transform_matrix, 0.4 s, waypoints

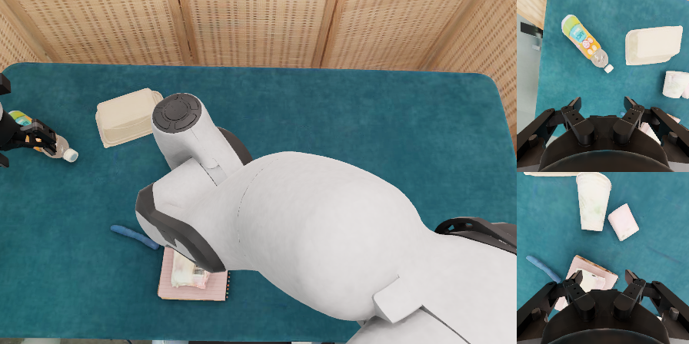R 435 88 96, 2 1 -100, 42 -91 0, 85. L 460 433 176, -1 0 -100, 33 -94 0, 85. Camera 172 -29 865, 37 0 -93, 3 -100 1
right matrix: 0.909 0.416 0.019 0.435 0.416 -0.910 0.009 0.088 0.021 -0.001 -1.000 0.096; gripper: 0.085
left matrix: 0.945 0.327 -0.005 0.460 0.327 -0.945 0.000 0.433 -0.005 -0.001 -1.000 0.176; gripper: 0.085

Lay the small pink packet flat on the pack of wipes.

right matrix: 0.574 0.819 -0.004 0.559 0.819 -0.574 0.002 0.081 -0.001 -0.004 -1.000 0.060
left matrix: 0.945 0.327 -0.004 0.461 0.327 -0.945 0.000 0.433 -0.004 -0.002 -1.000 0.176
